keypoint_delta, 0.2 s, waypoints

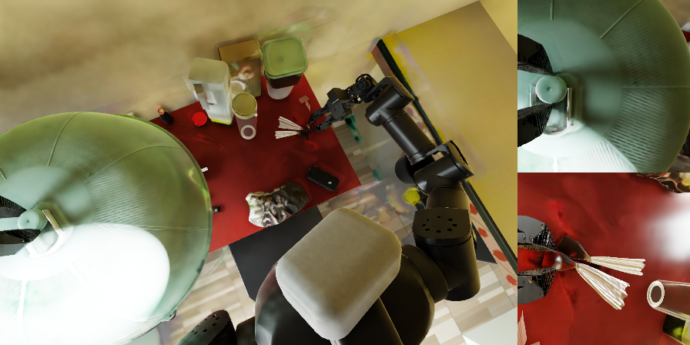R 213 934 372, -57 79 -22, -36 0 93, 20. L -382 412 -4, 3 100 2, 66 0 -75, 37. Camera 958, 0 98 19, 100 0 0

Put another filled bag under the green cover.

R508474504491500519506500481 L499500501476500526525500471
